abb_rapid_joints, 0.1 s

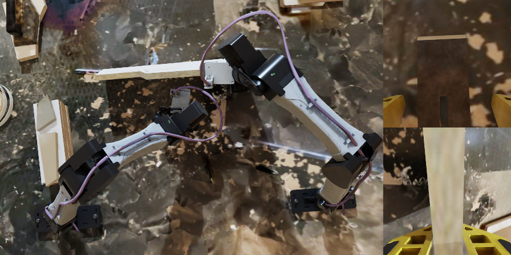R joints 41 111 114 -67 11 -55, 371 -125 237, 45 14 -88, 89 2 46, 17. L joints -57 127 85 -26 -23 -43, 316 29 14, 52 -7 -85, -16 -99 -1, 80. Camera 51 10 1073, 20 -1 -98, -7 -100 0
T_ROB_R: MoveAbsJ [40.6,111.0,113.6,-66.5,10.7,-54.9], vmax, fine, tool0;
T_ROB_R: g_MoveTo 17.0;
T_ROB_L: MoveAbsJ [-57.2,126.8,84.5,-26.0,-23.0,-43.2], vmax, fine, tool0;
T_ROB_L: g_MoveTo 79.5;

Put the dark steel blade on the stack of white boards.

T_ROB_R: g_MoveTo 0.0;
T_ROB_L: MoveAbsJ [-56.5,128.3,84.7,-25.3,-22.3,-43.8], vmax, fine, tool0;
T_ROB_L: g_MoveTo 79.8;
